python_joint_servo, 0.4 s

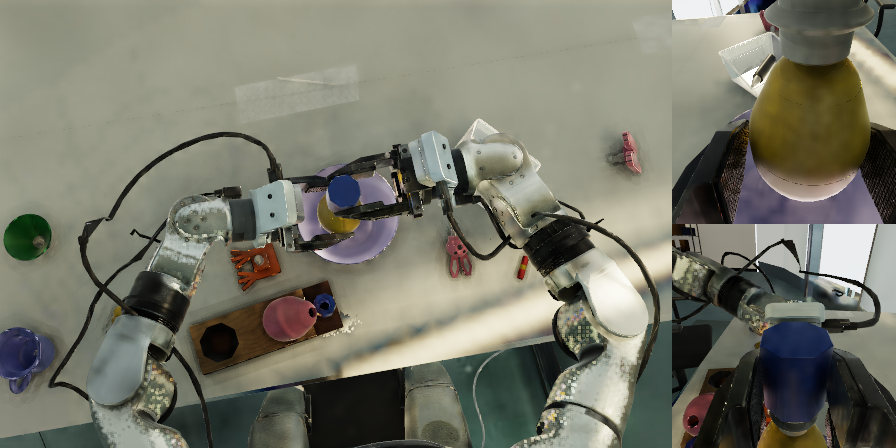R joints -62 -47 50 28 69 -12 71, 314 -17 183, -4 100 4, 100 4 4, 33. L joints -63 39 -61 38 -55 -17 -60, 317 -19 95, 0 -97 -26, -100 2 -7, 54. Camera 146 16 822, 21 -3 -98, -16 -99 0
right.servo_j([-1.080, -0.813, 0.878, 0.486, 1.211, -0.207, 1.237])
right.gripper.move(0.033)
left.servo_j([-1.093, 0.680, -1.073, 0.655, -0.962, -0.291, -1.051])
left.gripper.move(0.054)

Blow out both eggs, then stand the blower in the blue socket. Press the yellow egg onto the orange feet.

right.servo_j([-1.052, -0.783, 0.911, 0.536, 1.173, -0.227, 1.249])
right.gripper.move(0.000)
left.servo_j([-1.105, 0.668, -1.052, 0.660, -0.972, -0.313, -1.065])
left.gripper.move(0.013)
